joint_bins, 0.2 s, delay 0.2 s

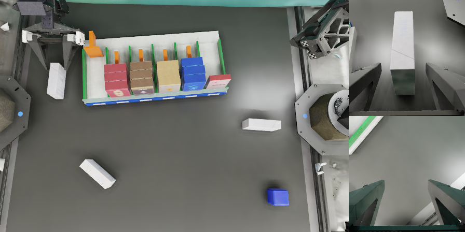R joints -43 -42 46 1 60 -1, 154 -295 215, 29 33 -90, 75 -67 0, 43. L joints 64 34 27 -25 97 167, 135 306 42, -94 -1 -34, -2 100 1, 43. Camera -137 -3 677, 21 -3 -98, 1 -100 4

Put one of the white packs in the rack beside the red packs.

128 128 128 128 128 128 194 128 128 128 128 128 128 196
